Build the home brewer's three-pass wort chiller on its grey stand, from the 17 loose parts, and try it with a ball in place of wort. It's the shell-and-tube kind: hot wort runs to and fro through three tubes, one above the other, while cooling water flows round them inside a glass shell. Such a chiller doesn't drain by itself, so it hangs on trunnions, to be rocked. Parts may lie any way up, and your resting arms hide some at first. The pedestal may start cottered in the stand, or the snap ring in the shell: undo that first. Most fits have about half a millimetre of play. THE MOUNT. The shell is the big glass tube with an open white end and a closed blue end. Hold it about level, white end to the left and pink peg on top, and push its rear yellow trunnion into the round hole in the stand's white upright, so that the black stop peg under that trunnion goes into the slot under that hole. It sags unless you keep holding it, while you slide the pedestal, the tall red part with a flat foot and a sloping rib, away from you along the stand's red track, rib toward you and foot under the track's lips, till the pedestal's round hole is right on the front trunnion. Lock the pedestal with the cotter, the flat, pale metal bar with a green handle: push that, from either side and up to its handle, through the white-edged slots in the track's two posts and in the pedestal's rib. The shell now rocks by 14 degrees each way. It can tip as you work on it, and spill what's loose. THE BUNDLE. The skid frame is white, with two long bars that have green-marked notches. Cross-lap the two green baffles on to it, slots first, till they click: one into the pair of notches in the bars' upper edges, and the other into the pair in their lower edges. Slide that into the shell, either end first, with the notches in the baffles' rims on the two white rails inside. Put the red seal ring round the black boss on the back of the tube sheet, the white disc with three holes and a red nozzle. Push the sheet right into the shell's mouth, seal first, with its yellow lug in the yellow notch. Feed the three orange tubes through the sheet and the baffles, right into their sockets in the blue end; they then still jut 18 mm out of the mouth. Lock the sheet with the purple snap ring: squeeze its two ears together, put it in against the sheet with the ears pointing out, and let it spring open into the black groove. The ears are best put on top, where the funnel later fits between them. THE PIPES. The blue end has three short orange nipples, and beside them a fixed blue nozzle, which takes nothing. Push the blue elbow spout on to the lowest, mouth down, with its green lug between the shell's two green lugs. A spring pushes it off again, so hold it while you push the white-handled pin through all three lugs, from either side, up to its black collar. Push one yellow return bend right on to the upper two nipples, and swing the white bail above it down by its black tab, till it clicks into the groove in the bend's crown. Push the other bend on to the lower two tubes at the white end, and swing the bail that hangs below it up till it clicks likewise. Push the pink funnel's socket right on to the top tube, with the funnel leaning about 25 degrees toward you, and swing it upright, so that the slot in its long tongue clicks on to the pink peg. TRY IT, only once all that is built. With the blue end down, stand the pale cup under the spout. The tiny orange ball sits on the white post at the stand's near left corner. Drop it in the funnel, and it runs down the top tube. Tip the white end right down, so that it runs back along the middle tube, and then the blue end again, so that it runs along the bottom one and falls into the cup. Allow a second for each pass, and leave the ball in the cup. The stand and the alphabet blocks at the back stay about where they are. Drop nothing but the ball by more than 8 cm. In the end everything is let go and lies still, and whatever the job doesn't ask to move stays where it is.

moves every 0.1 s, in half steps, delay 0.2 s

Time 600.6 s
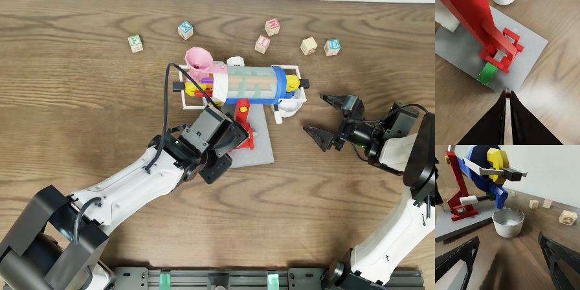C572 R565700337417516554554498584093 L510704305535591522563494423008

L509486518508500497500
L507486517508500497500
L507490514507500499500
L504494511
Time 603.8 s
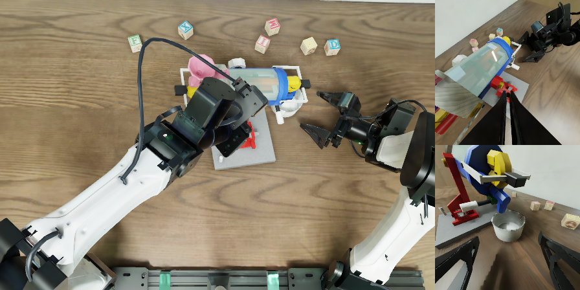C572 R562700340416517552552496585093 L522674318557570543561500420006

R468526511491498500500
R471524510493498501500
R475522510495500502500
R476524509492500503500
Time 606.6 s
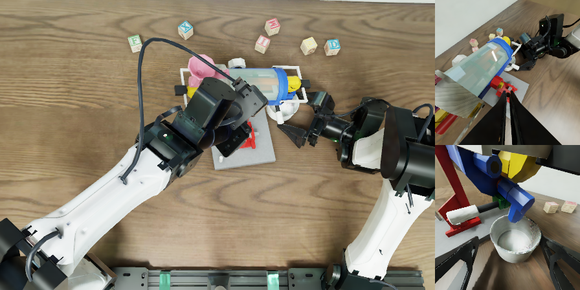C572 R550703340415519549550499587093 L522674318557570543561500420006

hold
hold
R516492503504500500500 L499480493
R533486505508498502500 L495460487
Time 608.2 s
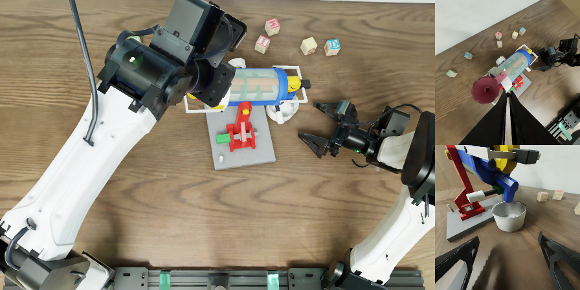C572 R564704334416521550552505585093 L505646328535585540583493444006

R512470499512498497500 L492496536506494501500
R513466506515498496500 L496484522507498499500
R515466511515500496500 L497472516510498498500
R515464514514500498500 L498470514510498498500
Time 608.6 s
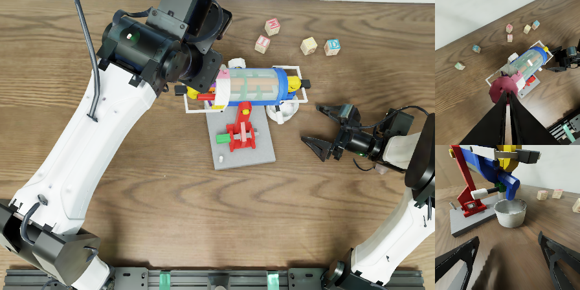C572 R564705332416522550552504586093 L502649333530587539585494448006

R515464514514502498500 L498472514510498498500
R515464514512502497500 L496474514508498497500
R510470511509500500500 L497480512506498496500
R506480507 L497488507
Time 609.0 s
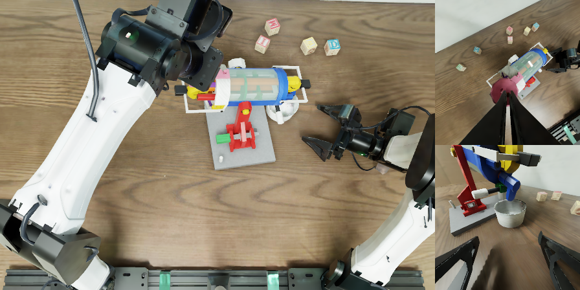C572 R566703333417521551552500585093 L502647334530586541585495448006

R502492501 L500494504
L502496501
hold
hold
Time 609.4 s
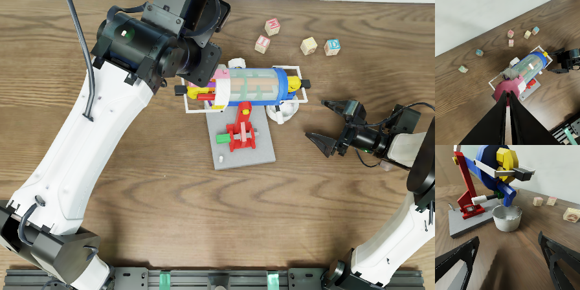C572 R566701333416520551552498586093 L502646335530585542586495449006

hold
L508488479502500496500
L514480460503498493500
L512486451503498493500
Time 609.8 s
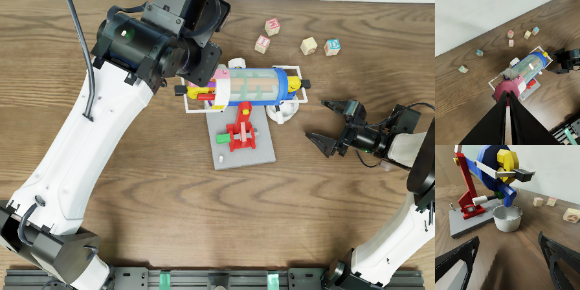C572 R566700333416519551552498586093 L502646335530585543586495449006

L508494442
L503506442
L502516445
L503522451
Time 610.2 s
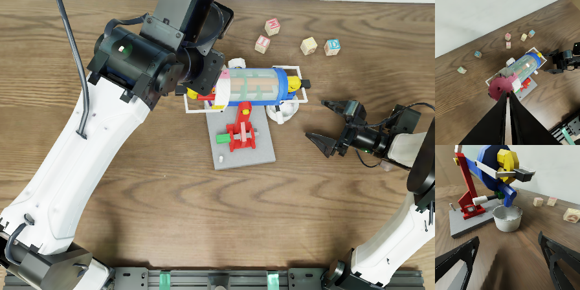C572 R566700333416520551552499586093 L503644330533583545585494448006

L501524456
L499530464
L499534471
L490532484499498502500
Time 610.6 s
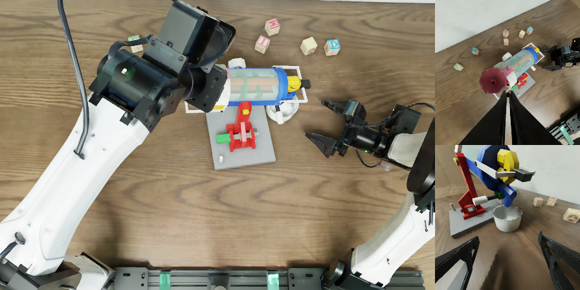C572 R566700333416520551552499586093 L504647325533583545585494448006

L481530493500498504500
L486530498497500505500
L491534500494500508500
L492528503495500506500
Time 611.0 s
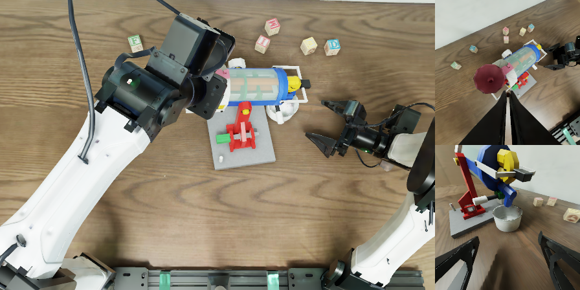C572 R566700333416520551552499586093 L504652325532583545585495448006

L492528503493500506500
L491524505495500506500
L494520504496500505500
L496516503
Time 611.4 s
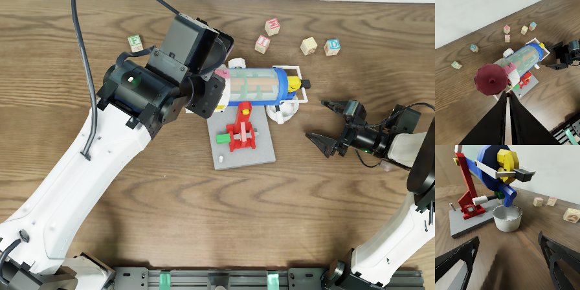C572 R566700333416520551552499586093 L503653326531584545586496449006

L496512505
L498512504
L499508502
L500506500
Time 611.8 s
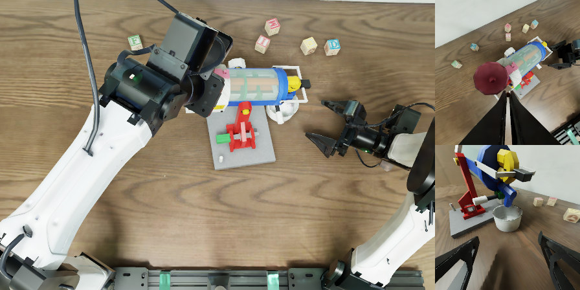C572 R566700333416520551552499586093 L503654327530585544586496449006

hold
L500504500
L500504500
hold
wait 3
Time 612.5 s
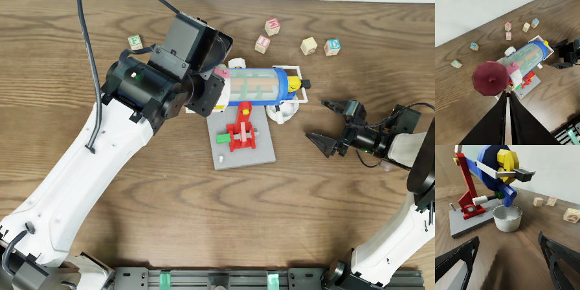C572 R566700333416520551552499586093 L503655327530585544586496449006

L499500502
L498502504
L498502504
L498502504
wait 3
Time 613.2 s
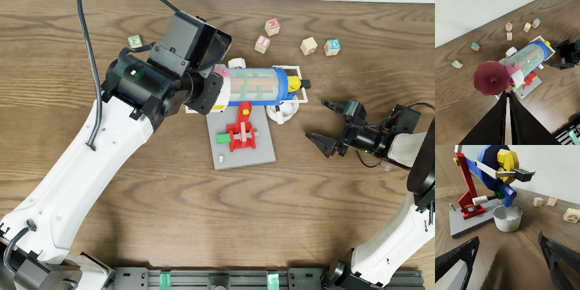C572 R566700333416520551552499586093 L502655328529585544586497449006

hold
L504498482499500497500
L507496466500498496500
L506484463
L503472461
L502476472497500501500
L506478487498504504500
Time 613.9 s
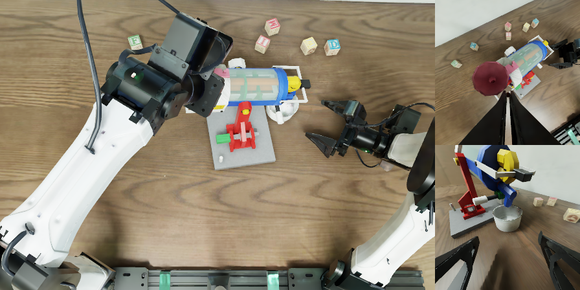C572 R566700333416520551552499586093 L503655325530586542586496449006

L499474506502500501500
L491482520
L491492524
L492494525
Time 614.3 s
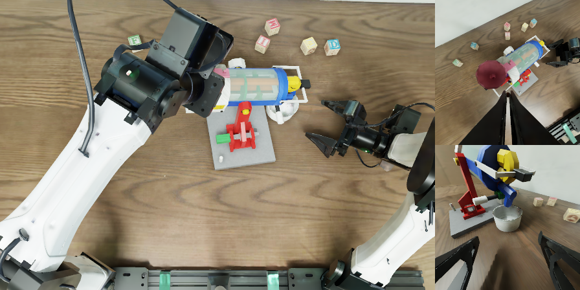C572 R566700333416520551552499586093 L503650325529586542586496448006

L501496529500500500500
L509496533504502497500
L508500530
L508502526
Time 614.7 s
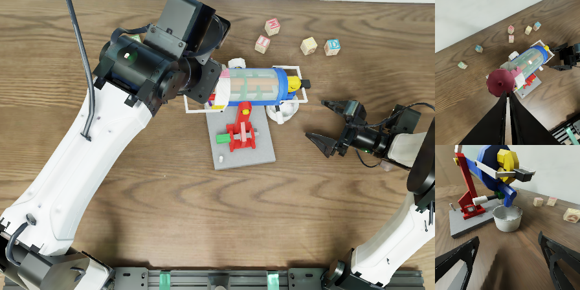C572 R566700333416520551552499586093 L501649331528585544586498450006

L508500521
L508498520
L508498511
L508498506
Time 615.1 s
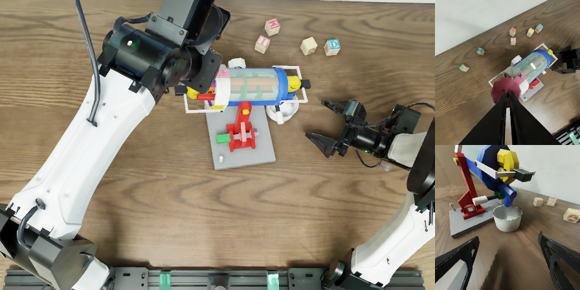C572 R566700333416520551552499586093 L501650336528585544586498450006

L508498502
L506500501
L507500499
L507500499
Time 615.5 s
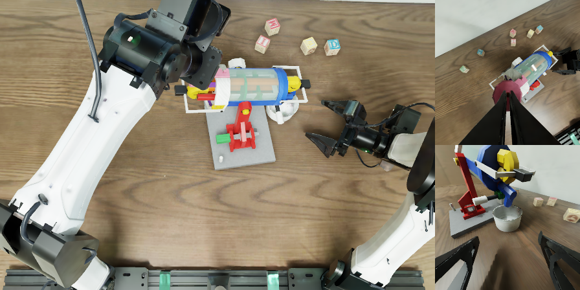C572 R566700333416520551552499586093 L501650336528585544586498449006

L505502498
L504502500
L503502499
L501504498
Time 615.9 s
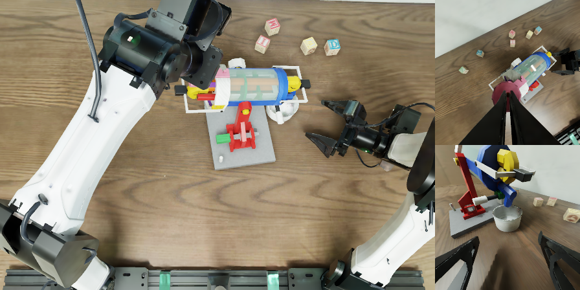C572 R566700333416520551552499586093 L502649336529585544586497449006

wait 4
L499504497
hold
L499508497
L498512499
L496516498497500501500
L497514496
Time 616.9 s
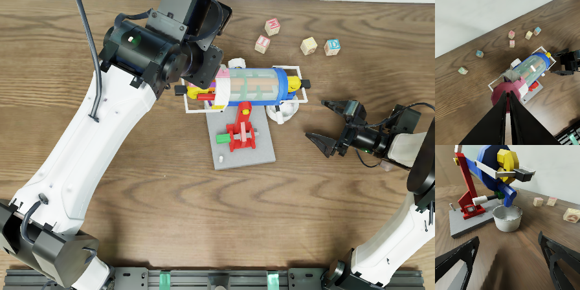C572 R566700333416520551552498586093 L502650337530585544586497449006

L497508496
L497504496
L496500498
L496500498
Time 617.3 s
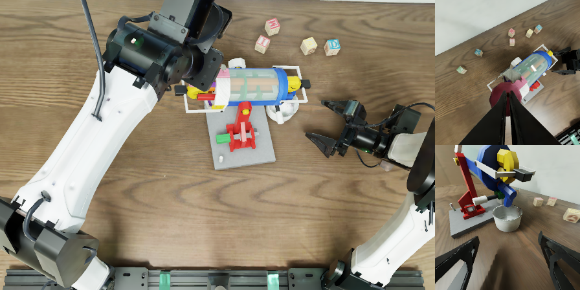C572 R566700333416520551552498586093 L502652337529585544586497449006

L497500496
L496500498
L496500498
L496498498
L496498498
L498496499
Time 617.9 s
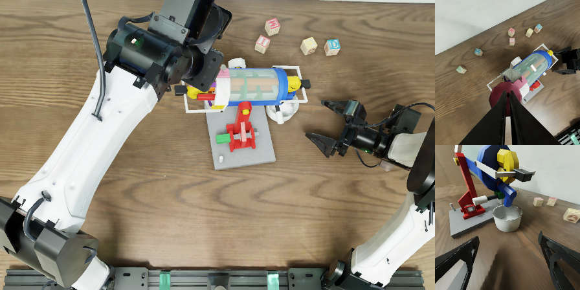C572 R566700333416520551552498586093 L502652336529585543586496449006

L498494499
L501494498
L501494498
L500494500
L499494497
L501494498501500498507
L500494500501500498507
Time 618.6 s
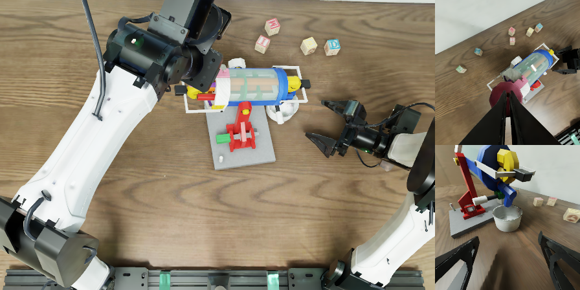C572 R566700333416520551552498586093 L502653336529586543586496449006

L500494500501500498505
L500496500
L498496499
hold
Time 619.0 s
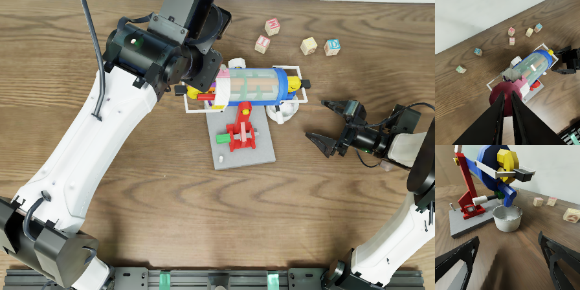C572 R566700333416520551552498586093 L502652336530585543586496448012

hold
hold
hold
hold
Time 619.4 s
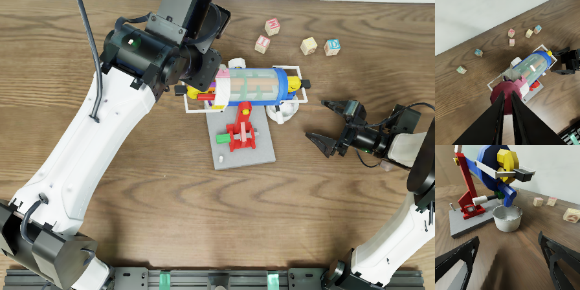C572 R566700333416520551552498586093 L502651336530585544586496449012

hold
hold
hold
hold
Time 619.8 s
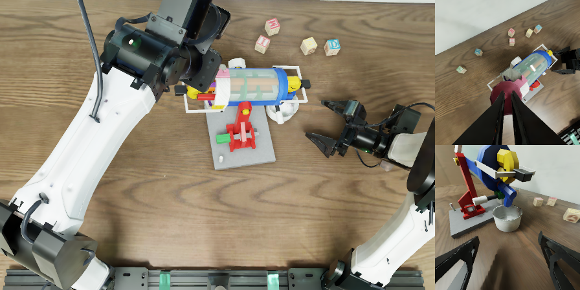C572 R566700333416520551552498586093 L502652336530585543586496449012

hold
hold
hold
hold
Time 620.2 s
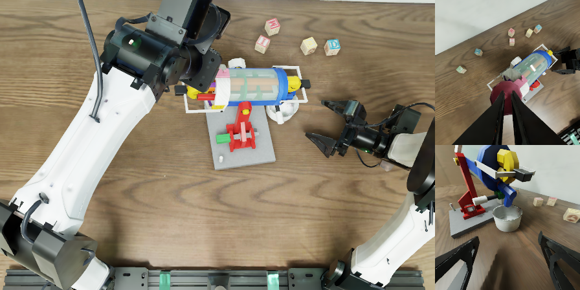C572 R566700333416520551552498586093 L502652336530585543586496449012

hold
hold
hold
L501490498500500500487
L502480496500500500487
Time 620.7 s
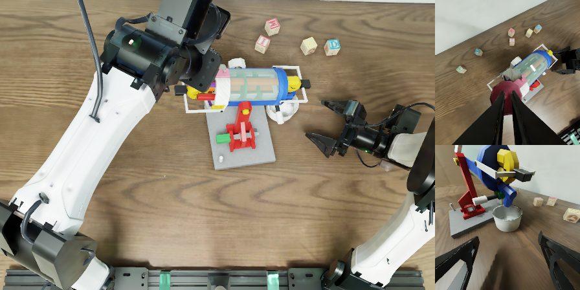C572 R566700333416520551552498586093 L502652336530585543586496449012

L510472487501496498500
L522464482504490497500
L533470472504482497500
L543474461505476498500
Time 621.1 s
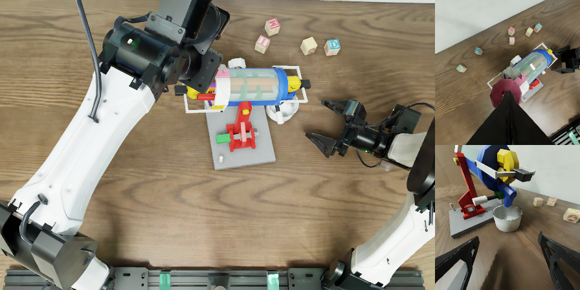C572 R566700333416520551552498586093 L502651335530586542586495449000

L537484464507472499500
L526496468507468499500
L516524481506468501500
L512544493504472500500
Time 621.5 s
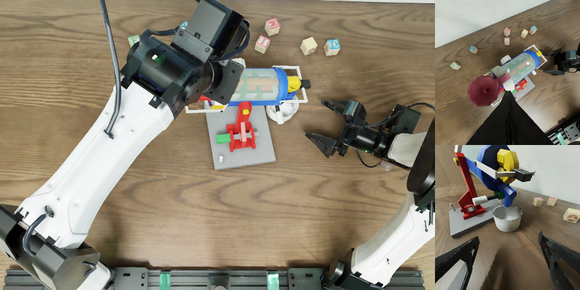C572 R566700333416520551552498586093 L511650328528585545589494455000

L508554497504474502500
L506552496503476504500
L503538499504480502500
L497528507505484503500
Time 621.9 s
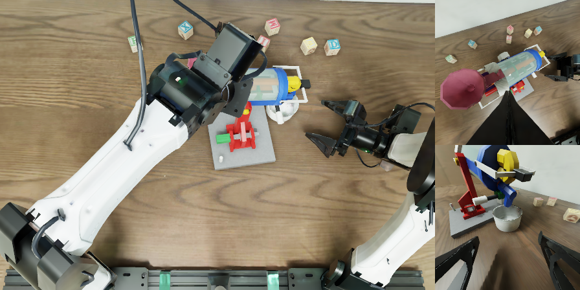C572 R566700333416520551552498586093 L515659328523584548593494465000

L492522512505488504500
L492520512503492504500
L493514510503494504500
L496510505502496505500
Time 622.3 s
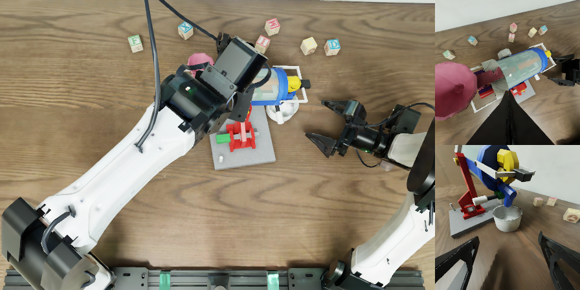C572 R566700333416520551552498586093 L515663329522583551595494469000

L496506505502496505500
L496504505502496505500
L496506505502496505500
L496504505502496505500
L498506504
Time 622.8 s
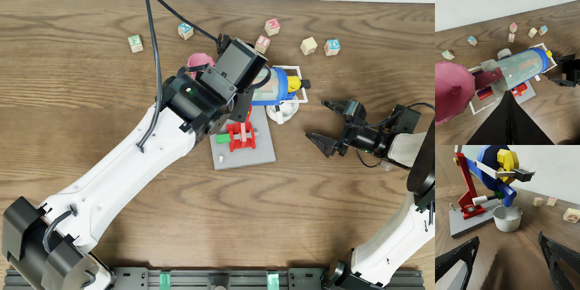C572 R566700333416520551552498586093 L515664329521583551595495469000

L499506502
L499506502
L501506503
L502506501
